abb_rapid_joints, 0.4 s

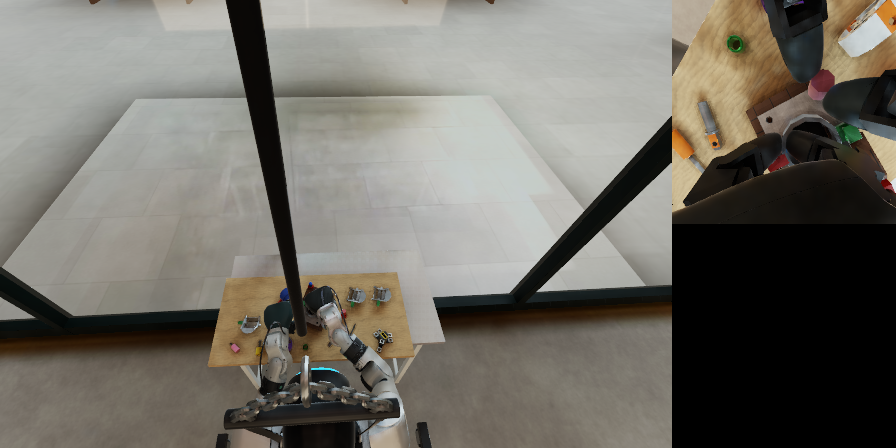R joints -45 -11 38 10 -71 23 43, 352 8 130, -4 11 -99, 79 61 3, 3, tips -24 75 121, -23 85 119, -58 39 53. L joints -16 4 -16 -19 74 32 -27, 335 69 154, 31 -46 -83, 92 -9 39, 13, tips 12 72 123, 11 87 122, 46 35 50. Camera -75 -17 1056, 66 -4 -75, -5 -100 1
T_ROB_R: MoveAbsJ [-44.8,-10.6,38.3,10.2,-70.6,22.8,43.0], vmax, fine, tool0;
T_ROB_R: g_MoveTo 2.7;
T_ROB_R: Set_thumb [-24.1,74.6,121.4];
T_ROB_R: Set_index [-22.9,84.8,119.5];
T_ROB_R: Set_middle [-57.7,38.8,53.5];
T_ROB_L: MoveAbsJ [-16.4,4.1,-15.5,-18.7,73.6,32.0,-27.4], vmax, fine, tool0;
T_ROB_L: g_MoveTo 12.6;
T_ROB_L: Set_thumb [12.1,71.8,123.1];
T_ROB_L: Set_index [11.1,86.8,122.1];
T_ROB_L: Set_middle [46.4,35.0,50.3];

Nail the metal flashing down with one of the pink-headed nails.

T_ROB_R: g_MoveTo 0.0;
T_ROB_R: Set_thumb [-24.1,74.8,121.3];
T_ROB_R: Set_index [-23.0,85.2,119.6];
T_ROB_L: MoveAbsJ [-16.3,3.8,-18.0,-17.1,77.7,33.2,-26.2], vmax, fine, tool0;
T_ROB_L: g_MoveTo 0.0;
T_ROB_L: Set_thumb [12.1,71.9,122.9];
T_ROB_L: Set_index [11.2,87.1,122.2];
